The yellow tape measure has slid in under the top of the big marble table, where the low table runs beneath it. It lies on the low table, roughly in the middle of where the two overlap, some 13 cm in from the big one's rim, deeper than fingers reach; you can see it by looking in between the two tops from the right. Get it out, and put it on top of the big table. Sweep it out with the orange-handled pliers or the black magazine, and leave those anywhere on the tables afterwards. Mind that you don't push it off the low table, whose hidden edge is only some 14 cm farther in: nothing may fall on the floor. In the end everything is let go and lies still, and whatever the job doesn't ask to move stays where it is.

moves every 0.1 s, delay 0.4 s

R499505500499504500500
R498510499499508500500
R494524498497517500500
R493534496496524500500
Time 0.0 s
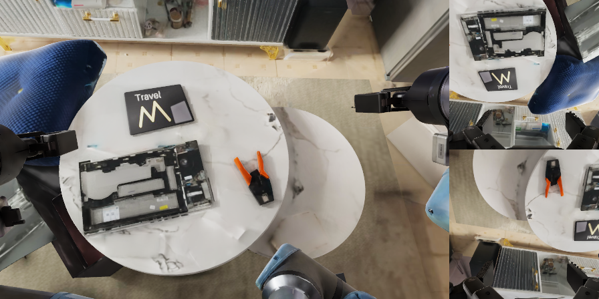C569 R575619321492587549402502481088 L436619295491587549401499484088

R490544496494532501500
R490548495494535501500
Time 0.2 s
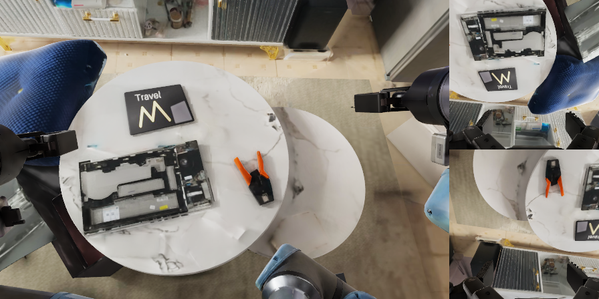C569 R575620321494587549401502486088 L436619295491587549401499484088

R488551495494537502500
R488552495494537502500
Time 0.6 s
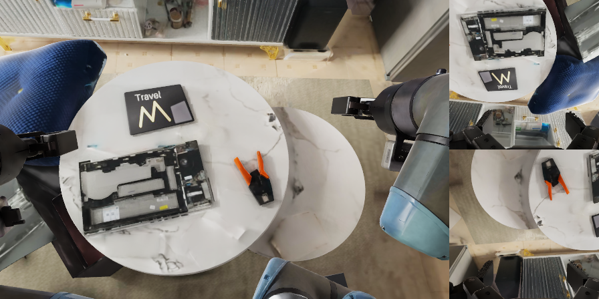C569 R573632319508590544401501515088 L436619295491587549401499484088

R486558494495542506500
R485560493495543506500
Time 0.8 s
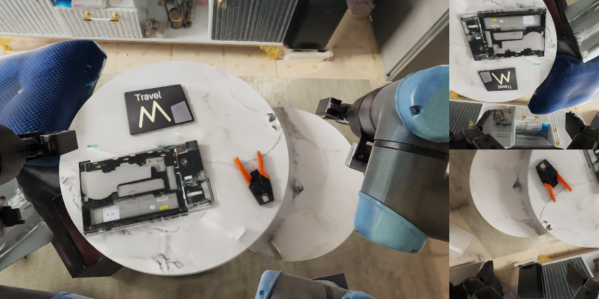C569 R570643318518592536410501543088 L436619295491587549401499484088

R485562492496545507500
R485562493496545507500
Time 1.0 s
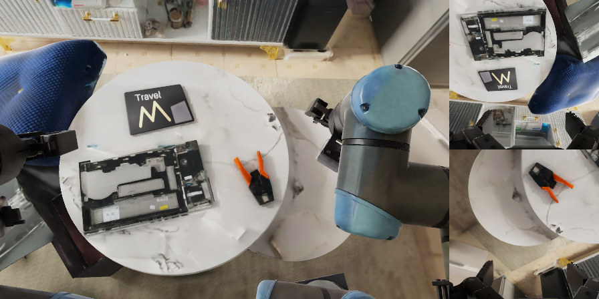C569 R568653317524593527424501565088 L436619295491587549401499484088

R485563493498545508500
R484563494499545508500
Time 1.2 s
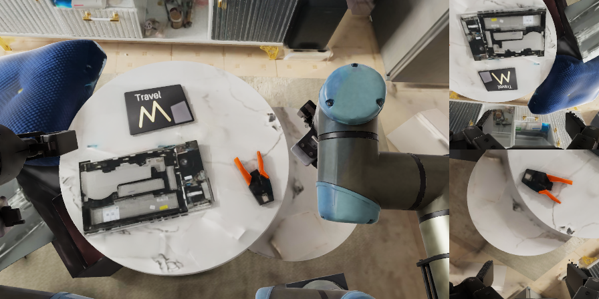C569 R566661317526595520438500579088 L436619295491587549401499484088

R484563493501546508500
R484562494501546508500
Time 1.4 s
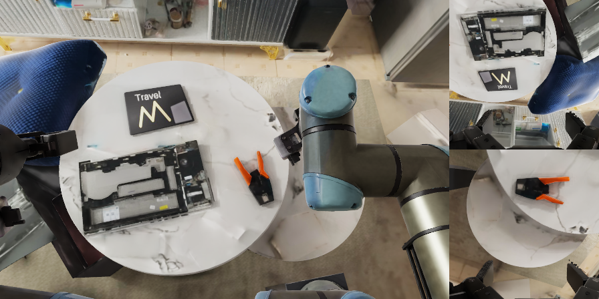C569 R562675315526596508470500595088 L436619295491587549401499484088

R484563494503546508500
R484563494503546508500
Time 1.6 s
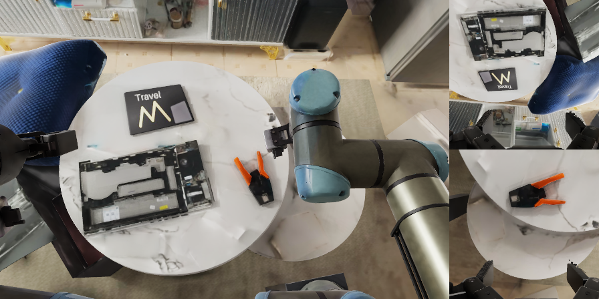C569 R560686314522598501498500600088 L436619295491587549401499484088

R484563494505546507500
R484562494505545506500
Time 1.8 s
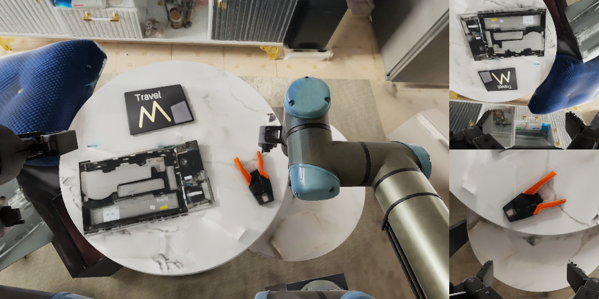C569 R557695313518598497519500598088 L436619295491587549401499484088

R486555495505540504500
R488548495504535503500
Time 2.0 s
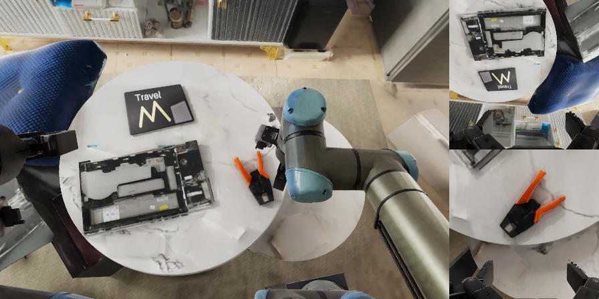C569 R554706312511599494547500588088 L436619295491587549401499484088

R492532497503524502500
R494522497502516501500
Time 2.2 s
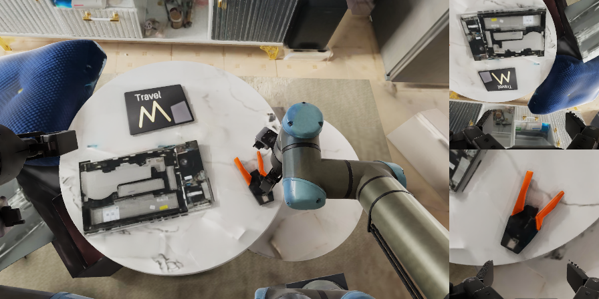C569 R552717311505600495570500571088 L436619295491587549401499484088

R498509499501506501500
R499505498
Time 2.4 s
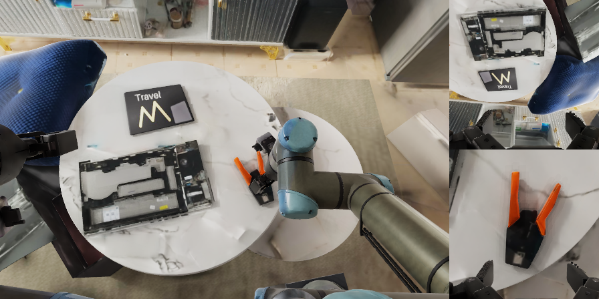C569 R549729310501600498588500547088 L436619295491587549401499484088

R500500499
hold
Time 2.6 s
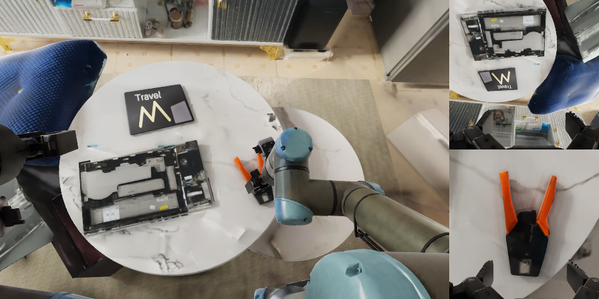C569 R548733310500600500593500536088 L436619295491587549401499484088

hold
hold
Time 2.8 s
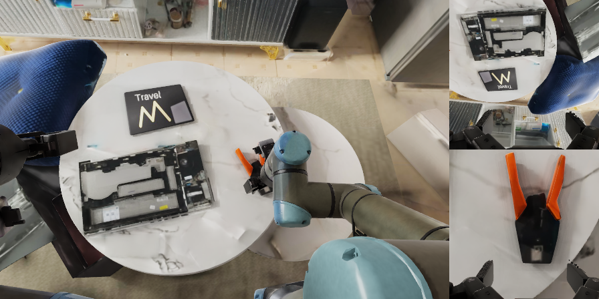C569 R547735310500600500594500534088 L436619295491587549401499484088

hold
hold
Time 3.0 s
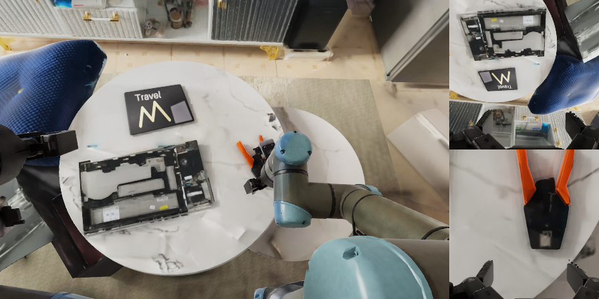C569 R547735309500600500594500534088 L436619295491587549401499484088

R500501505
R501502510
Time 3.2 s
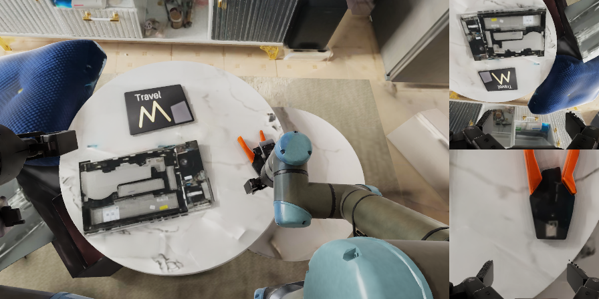C569 R547735309500600500594500534088 L436619295491587549401499484088

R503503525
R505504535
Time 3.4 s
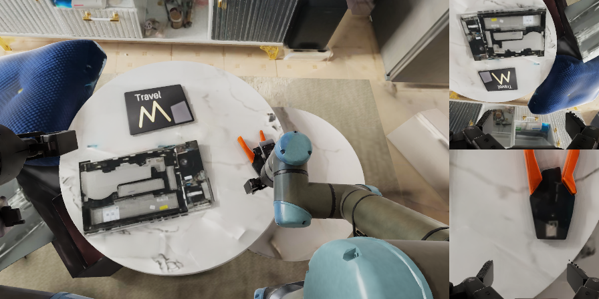C569 R547734310500600500594500534088 L436619295491587549401499484088

R506505542
R506506540
R504504531500499500500
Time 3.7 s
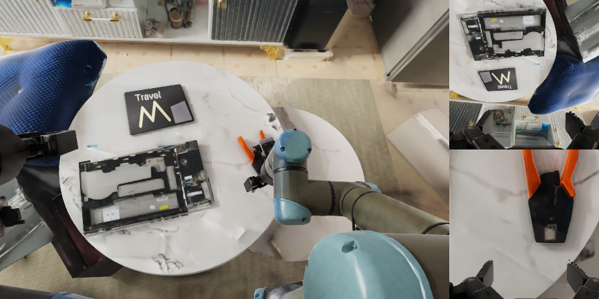C569 R548735313500600500594500535088 L436619295491587549401499484088

R503503521
R501502508
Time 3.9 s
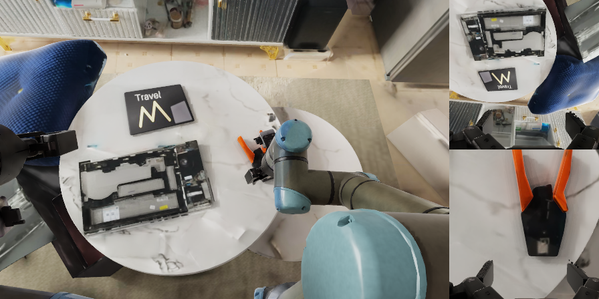C569 R549736321500600500594500534088 L436619295491587549401499484088

R501501503
hold
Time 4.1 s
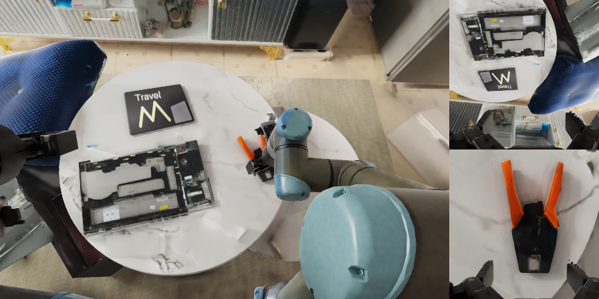C569 R549736326500600500594500535088 L436619295491587549401499484088

hold
R500506500
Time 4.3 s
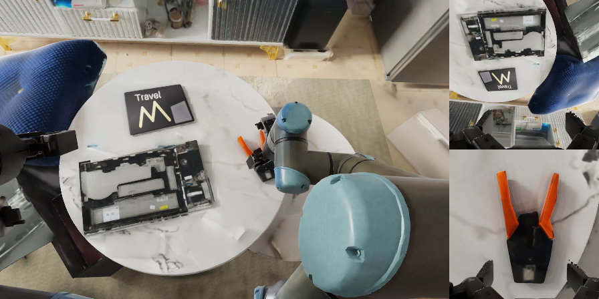C569 R550737330500600500594500535088 L436619295491587549401499484088

R500511500
R500523499
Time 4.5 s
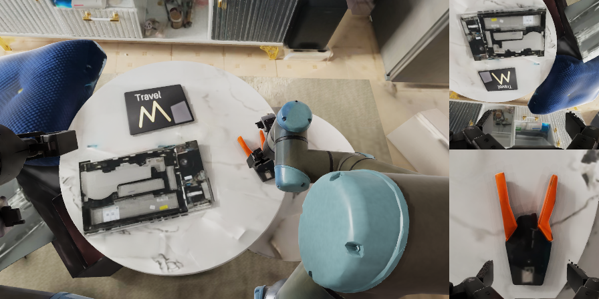C569 R550737329500600500594500535088 L436619295491587549401499484088

R500530499
R500529499
R500522499
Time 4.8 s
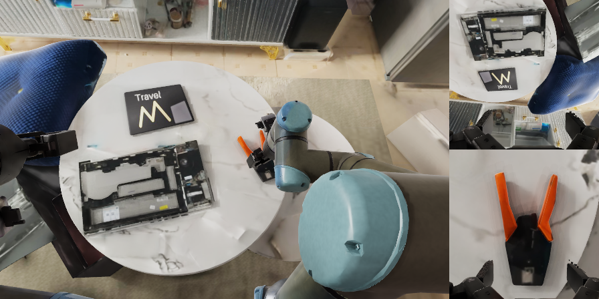C569 R550738330500600500594500535088 L436619295491587549401499484088

R500514499
R500512499
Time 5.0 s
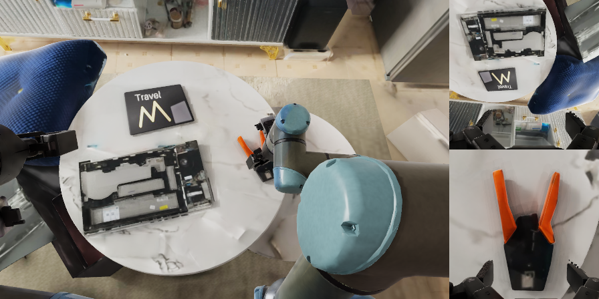C569 R550742330500600501594500535088 L436619295491587549401499484088

R500507499499500499482
R500503499499500499482
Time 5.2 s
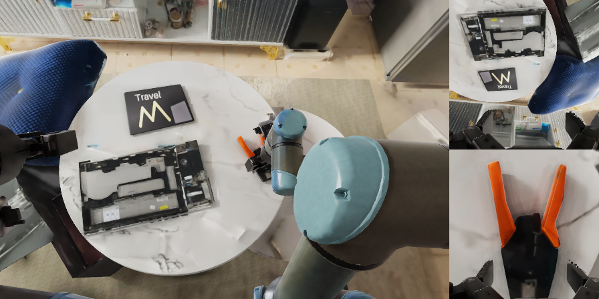C569 R550747330500600501594500535088 L436619295491587549401499484088

R500500500500500500467
R500500500500500500482
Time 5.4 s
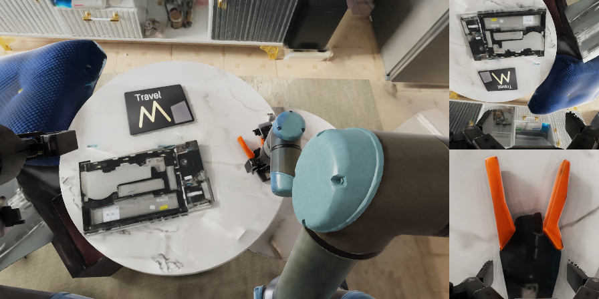C569 R550749330500600500594500535088 L436619295491587549401499484088

R500500500500500500460
R500500500500500500460
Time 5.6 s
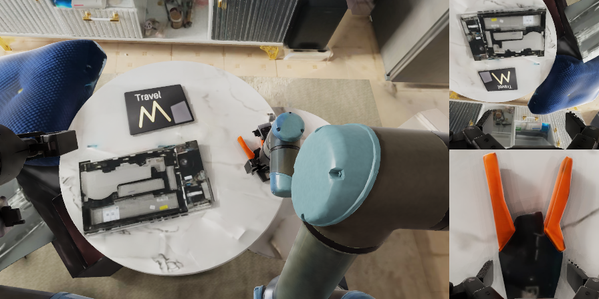C569 R550750329500600500594500535073 L436619295491587549401499484088

R500500500500500500460
R500500500500500500460
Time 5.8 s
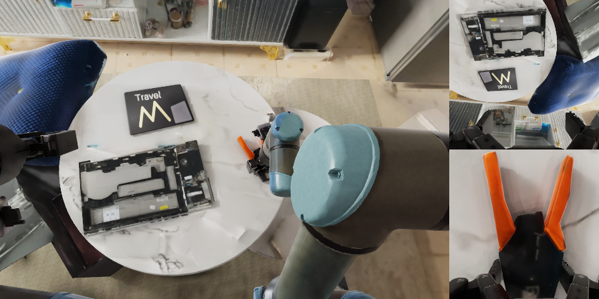C569 R550750329500600500594500535069 L436619295491587549401499484088

hold
hold
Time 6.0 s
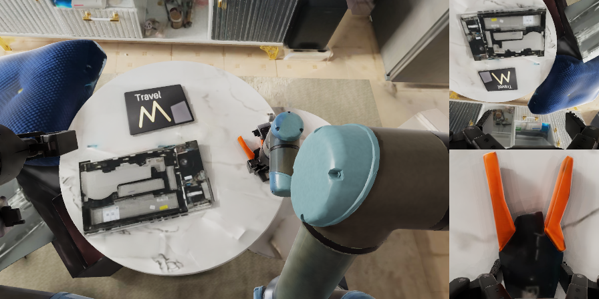C569 R550750329500600500594500535068 L436619295491587549401499484088

hold
R500494500
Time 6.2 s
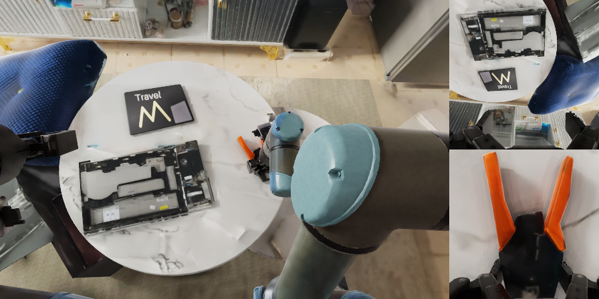C569 R550750329500600500594500535068 L436619295491587549401499484088

R500489500
R504475503501497500490
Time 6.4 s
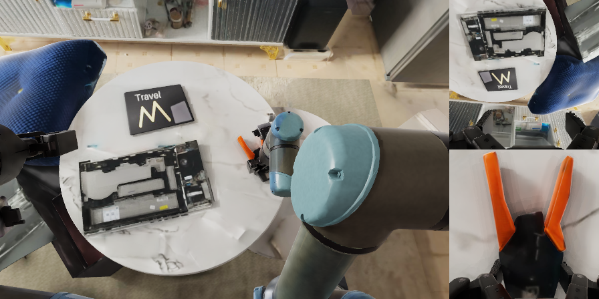C569 R550750329500600500594500535068 L436619295491587549401499484088

R508466506501495500490
R525469520501483500490
R540481531500473500490
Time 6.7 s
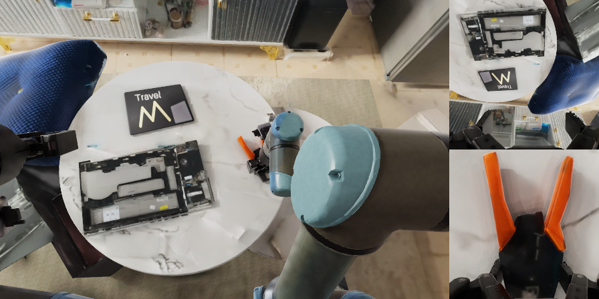C569 R550749329500600499594500535068 L436619295491587549401499484088

R554493541500463500490
R556498541500461500490
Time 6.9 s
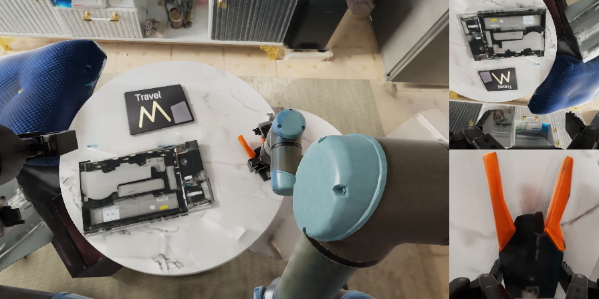C569 R551745329500600500593500537068 L436619295491587549401499484088

R558501543500460500490
R559502543499459500490
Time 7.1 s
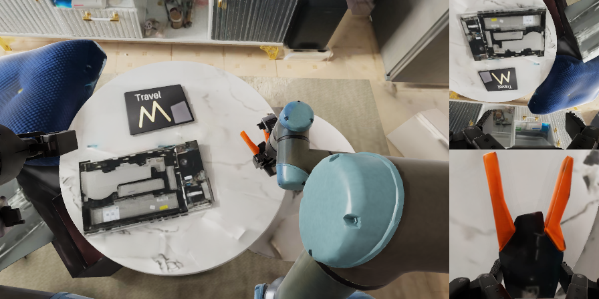C569 R557739335500600500586499552068 L436619295491587549401499484088

R560501544499459500490
R561501544500458500490
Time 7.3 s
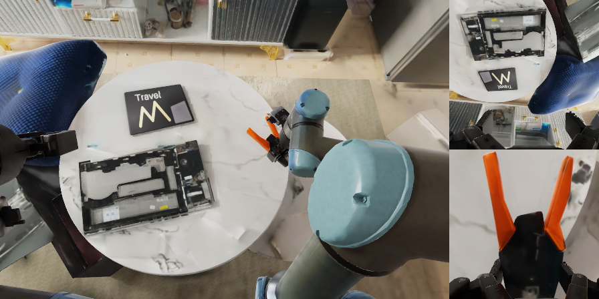C569 R568738342500600500570499571068 L436619295491587549401499484088

R559504543500460500490
R557507542500461500490
